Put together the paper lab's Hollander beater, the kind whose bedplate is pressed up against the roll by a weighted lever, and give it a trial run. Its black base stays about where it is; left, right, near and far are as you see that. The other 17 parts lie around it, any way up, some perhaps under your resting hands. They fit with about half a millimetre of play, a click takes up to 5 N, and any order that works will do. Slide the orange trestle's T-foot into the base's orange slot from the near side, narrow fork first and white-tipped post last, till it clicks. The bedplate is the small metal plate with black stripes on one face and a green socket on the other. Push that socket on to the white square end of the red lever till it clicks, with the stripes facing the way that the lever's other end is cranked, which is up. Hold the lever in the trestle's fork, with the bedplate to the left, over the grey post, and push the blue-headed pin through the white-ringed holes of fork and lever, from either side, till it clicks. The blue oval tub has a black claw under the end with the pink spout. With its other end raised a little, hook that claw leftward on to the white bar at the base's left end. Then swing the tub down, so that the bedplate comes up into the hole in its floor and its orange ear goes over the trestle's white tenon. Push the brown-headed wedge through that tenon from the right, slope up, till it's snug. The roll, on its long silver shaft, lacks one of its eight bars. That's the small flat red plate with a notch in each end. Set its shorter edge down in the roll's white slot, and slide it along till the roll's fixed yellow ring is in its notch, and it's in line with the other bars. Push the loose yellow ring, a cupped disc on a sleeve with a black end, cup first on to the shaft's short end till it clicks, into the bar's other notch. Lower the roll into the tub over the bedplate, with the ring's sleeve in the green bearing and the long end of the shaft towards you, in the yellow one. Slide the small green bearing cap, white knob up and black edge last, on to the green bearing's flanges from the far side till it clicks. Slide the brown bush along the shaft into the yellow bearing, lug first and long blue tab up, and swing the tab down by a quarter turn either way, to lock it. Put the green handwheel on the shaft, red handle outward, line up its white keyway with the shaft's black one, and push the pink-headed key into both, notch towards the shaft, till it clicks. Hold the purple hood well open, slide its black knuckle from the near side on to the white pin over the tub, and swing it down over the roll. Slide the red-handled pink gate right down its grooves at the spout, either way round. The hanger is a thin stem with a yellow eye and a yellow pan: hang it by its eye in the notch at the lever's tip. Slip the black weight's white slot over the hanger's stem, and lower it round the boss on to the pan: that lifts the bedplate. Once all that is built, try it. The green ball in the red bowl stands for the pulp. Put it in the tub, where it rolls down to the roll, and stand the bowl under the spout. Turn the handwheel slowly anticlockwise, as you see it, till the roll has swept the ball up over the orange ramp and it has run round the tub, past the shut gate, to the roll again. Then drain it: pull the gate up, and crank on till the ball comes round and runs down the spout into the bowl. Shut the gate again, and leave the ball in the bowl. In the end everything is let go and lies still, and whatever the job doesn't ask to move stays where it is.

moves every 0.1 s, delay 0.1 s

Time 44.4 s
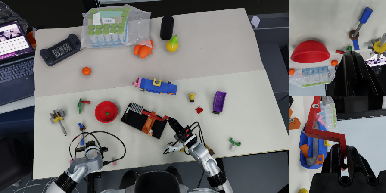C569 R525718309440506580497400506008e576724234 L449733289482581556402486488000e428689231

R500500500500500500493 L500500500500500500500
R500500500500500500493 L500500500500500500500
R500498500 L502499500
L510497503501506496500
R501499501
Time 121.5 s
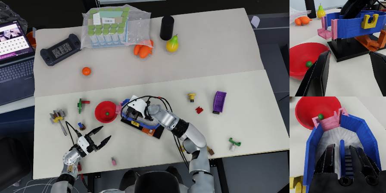C569 R484731323435570531543500590019e547699282 L461730299576504565565500424048e430703232

R504495497 L482495499499492497500
R507486496 L465491498498483493500
R513475492500498502500 L458486500500474480495
R516468489500496504500 L461483503504470469495
R528464481496493514507 L464484503504469462500
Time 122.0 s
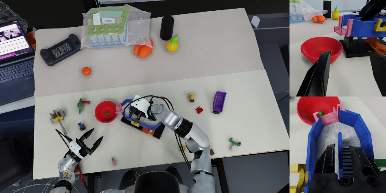C569 R489725322435570530543501590019e554699280 L449728298556493583581485444045e430702227

R536464472492491523507 L467487501503471460500
R546467466494492533509 L461488499493473462495e505501474
R545467462498494539506 L454488498483476464495e501483471
R549470462507498539507 L451486499472479476494
R551471464515502536505 L451483501466482486500
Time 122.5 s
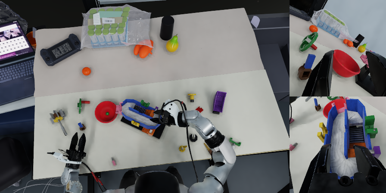C569 R513719308410539519532529590033e576705263 L429725296507493600577437491038e433702217

R554477467523507524507 L453479502465483504500
R556481469528511513505 L452481499465484517500
R558491470528514500507 L454485496470485519500
R559498470525516493505 L453485495478484515500
R559506470518518486506 L462489494487486508500
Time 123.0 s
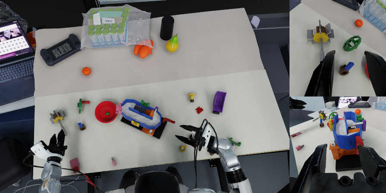C569 R539718293411514543544511589044e585711230 L409720295480540589581456538037e432692213

R558513470512520483500 L471493495492489505500
R557521471503523484500 L484497496496493502500
R557527472498525486500 L492498497498497501500e500512502
R555536472490525487500 L497498498e501516501
R553542472485525487500 L496501496
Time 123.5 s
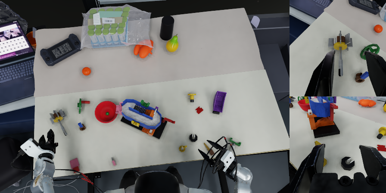C569 R566731280439531572576497565047e580708207 L402717295471545585579462548037e431693215

R544543476484520489500 L496504495
R536541479485515492500 L497502497
R524532484488510496500 L498499499e502514502
R516526487490507498500 Le502517503
R508515491493504499500 L500502498
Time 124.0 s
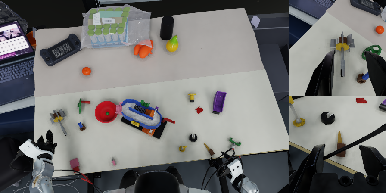C569 R578745275456548576586499551047e577707203 L401717294469545584579462549037e432697216

R504509493495502500500 L500504498
R502504494497501500500
R502503494 L501498502
R501503495
R502503495
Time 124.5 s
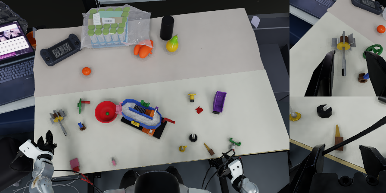C569 R579746274457549575586499550047e577707203 L401718294470546584579463549037e432698216

R501502495
R501502497
hold
hold
hold
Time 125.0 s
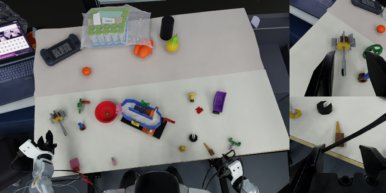C569 R579746273457551575587500550047e577706203 L401718294470546584579463549037e432699216

hold
R496506505497502498488
R493510510495504496488
R491511509494504496494
R492510508496503498500
R494509508498502499500
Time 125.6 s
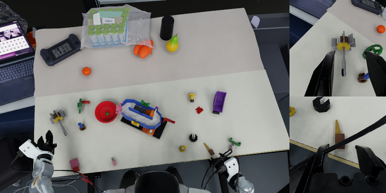C569 R577749276463556574589499546036e577707203 L401718294470546584579463549037e432699216

R495508508499501499500
R495507506
R496506506
R496506506
R497506505
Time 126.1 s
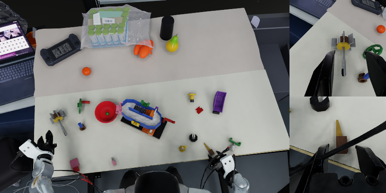C569 R575752279463557574589499545036e578708205 L401718294470546584579463549037e432699216

R498506503499501500490
R498505503499501500490
R499503503499500500469
R499501502500500500473
R499500501500500500486
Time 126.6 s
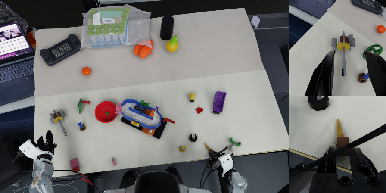C569 R575754279464558573590499545015e578709206 L401718294470546584579463549037e432699216

R499500501500500500486
R499500501500500500486
hold
R499492500
R500484500
R492463506509494494490
R483445514519489488490
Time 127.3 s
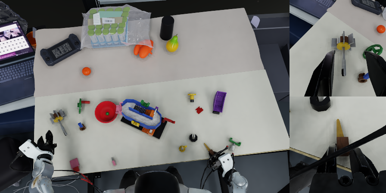C569 R574750279464558573589497546015e578708205 L401718294470546584579463549037e432699216

R464441516528480480490
R451446515532474474490
R440460512535475470490
R434470509537478469490
R428483508540483472490
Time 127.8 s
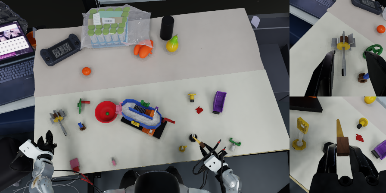C569 R555730285457535583561444556015e574709203 L401718294470546584579463549037e432699216

R425491507542487474490
R430502508540488473490
R434509508537487470490
R450515507528488472490
R463517505520489476490
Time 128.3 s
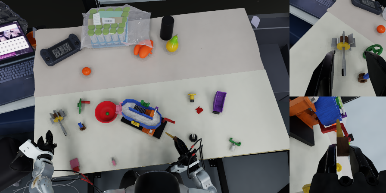C569 R529729291451502587521403515015e565722207 L401718294470546584579463549037e432699216

R476514504513492482490
R482511505510494487490
R487507503506495492490
R489505502504496495490
R491502500502497499490
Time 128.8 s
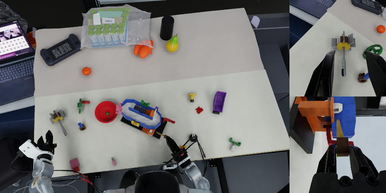C569 R524734293445501583499400500015e563727212 L401718294470546584579463549037e432699216

R492500499
R493498499
R493497499
R493496498
R495497498
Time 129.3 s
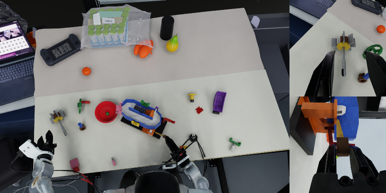C569 R522735293444501583499400500015e563727213 L401718294470546584579463549037e432699216

R497497499
R498498499
R499498500
hold
hold
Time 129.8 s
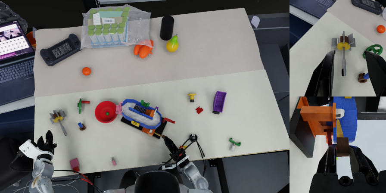C569 R522734293443500582500400500015e563727213 L401718294470546584579463549037e432699216

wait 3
R498500501
R497500502
R495501503
R494502503
R493503503
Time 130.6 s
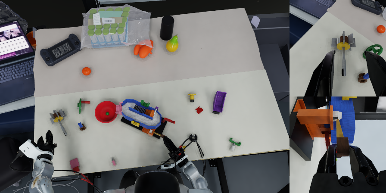C569 R520733294443498582501400499015e562728214 L401718294470546584579463549037e432699216

R493504503
R494504503
R500500500500500500490
R500500500
hold
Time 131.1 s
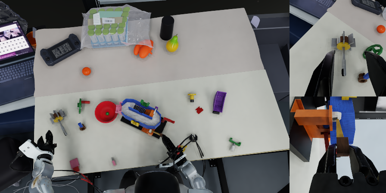C569 R519734295444498583501400499016e561729214 L401718294470546584579463549037e432699216

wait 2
R502501498
R504501497499501500490
R504501497
R506502497
R508503496499502499490
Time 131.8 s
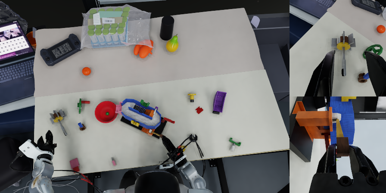C569 R519733294443498582502400499016e561728213 L401718294470546584579463549037e432699216

R507503496
R505502498
R503501500
R503501500
R503501500
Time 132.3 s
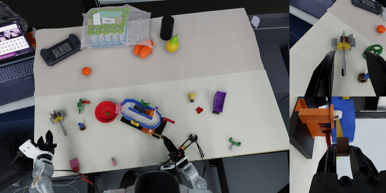C569 R521734293444499583501400500016e562727212 L401718294470546584579463549037e432699216

R503501500
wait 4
R500501501
R500501502499501499490
hold
hold
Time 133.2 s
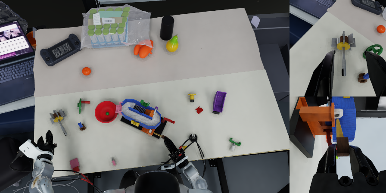C569 R521735293445501584500400501016e562727212 L401718294470546584579463549037e432699216

hold
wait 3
R498500501
R496500501
R494500502
R493500503
